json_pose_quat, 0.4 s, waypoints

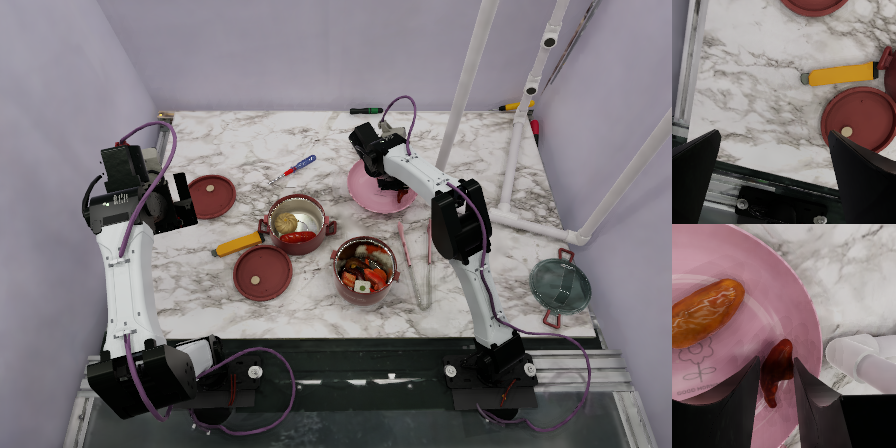R 475 -149 40, 45 -47 -76, -23 -88 41, 28. L 258 380 224, 54 15 -83, 27 -96 0, 86. Camera -169 51 972, 49 -2 -87, -1 -100 1
{"right": {"position": [0.475, -0.149, 0.040], "rotation": [0.237, 0.936, -0.060, 0.254], "gripper": 0.028}, "left": {"position": [0.258, 0.380, 0.224], "rotation": [0.040, -0.946, -0.132, -0.293], "gripper": 0.086}}

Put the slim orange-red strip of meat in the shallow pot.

{"right": {"position": [0.466, -0.099, 0.111], "rotation": [0.164, 0.943, 0.022, 0.289], "gripper": 0.021}, "left": {"rotation": [0.041, -0.946, -0.132, -0.293]}}
